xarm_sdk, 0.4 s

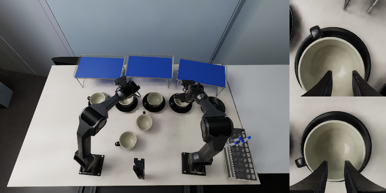R 360 -265 112, 31 4 -95, -4 -100 -5, 23. L 394 97 109, 33 13 -94, 50 -86 6, 23. Camera -129 -18 986, 50 0 -86, 0 -100 0
right.set_servo_cartesian([359.6, -265.4, 111.7, -176.7, -17.8, -3.4])
right.set_gripper_position(199)
left.set_servo_cartesian([393.8, 96.7, 109.1, 176.6, -20.4, 31.5])
left.set_gripper_position(198)

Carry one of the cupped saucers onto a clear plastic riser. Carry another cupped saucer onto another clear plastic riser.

right.set_servo_cartesian([327.5, -207.2, 104.9, -167.5, -22.8, -13.9])
right.set_gripper_position(188)
left.set_servo_cartesian([358.9, 153.4, 113.4, 168.0, -17.3, 40.1])
left.set_gripper_position(190)
